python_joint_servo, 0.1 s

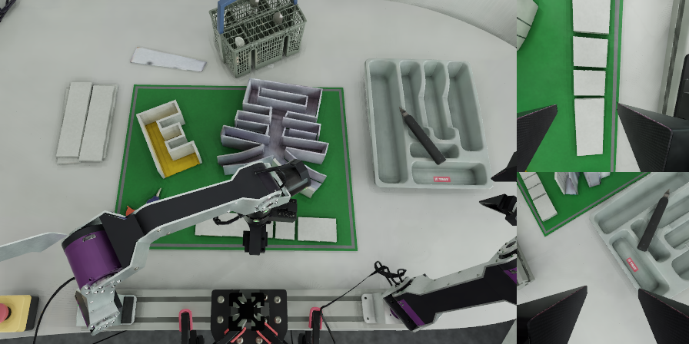R joints -53 101 80 -75 -19 -107, 222 -493 161, 19 27 -94, 81 -59 0, 63. L joints -59 112 79 -57 0 34, 186 -14 77, 0 1 -100, -100 4 0, 71. Camera 0 -6 861, 35 -2 -94, -1 -100 1
right.servo_j([-0.927, 1.761, 1.400, -1.308, -0.335, -1.874])
right.gripper.move(0.063)
left.servo_j([-1.032, 1.956, 1.371, -0.993, -0.005, 0.593])
left.gripper.move(0.071)

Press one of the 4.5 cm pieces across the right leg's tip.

right.gripper.move(0.064)
left.servo_j([-1.045, 1.988, 1.394, -0.978, -0.003, 0.577])
left.gripper.move(0.072)
